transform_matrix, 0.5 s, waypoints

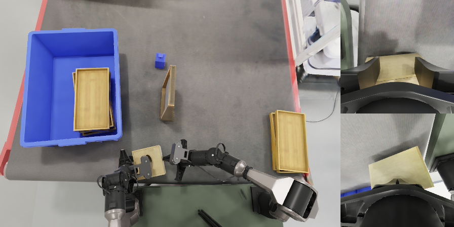R 182 149 88, -3 72 -69, -97 14 19, 0. L 149 292 77, 20 -11 -97, 96 21 18, 53. Camera 149 205 952, 25 -8 -96, 0 -100 8
right matrix: -0.234 -0.972 -0.025 0.182 -0.678 0.145 0.721 0.149 -0.697 0.186 -0.692 0.088; gripper: 0.000
left matrix: -0.181 0.962 0.203 0.149 0.972 0.207 -0.112 0.292 -0.149 0.177 -0.973 0.077; gripper: 0.053

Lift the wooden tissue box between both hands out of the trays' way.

right matrix: -0.198 -0.979 -0.056 0.169 -0.669 0.093 0.738 0.161 -0.717 0.184 -0.673 0.085
left matrix: -0.190 0.976 0.103 0.138 0.960 0.207 -0.188 0.275 -0.205 0.063 -0.977 0.053; gripper: 0.054
